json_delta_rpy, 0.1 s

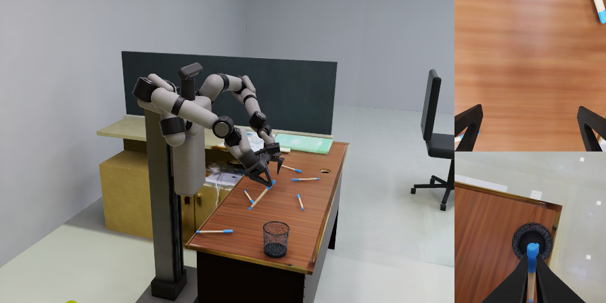R 460 -331 263, 62 13 -77, 21 -98 0, 7. L 341 186 89, -3 1 -100, -100 -1 3, 89. Base. Camera 746 -1626 857, -30 89 -34, 95 32 0

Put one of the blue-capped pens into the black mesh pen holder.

{"right": {"position": {"x": 11.4, "y": 0.8, "z": 3.0}, "rotation": {"roll": 0.9, "pitch": -3.6, "yaw": -0.4}, "grip": 0.00}}
